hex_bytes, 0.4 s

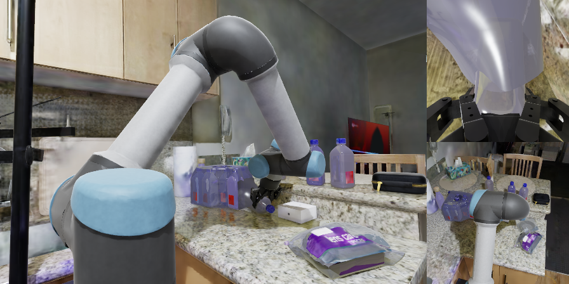R 196 238 926, -18 85 50, 94 0 35, 52. Camera 271, 0 -3 100, 100 3 0

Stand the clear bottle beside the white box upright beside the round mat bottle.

83B7F27547AA7B9729DBB
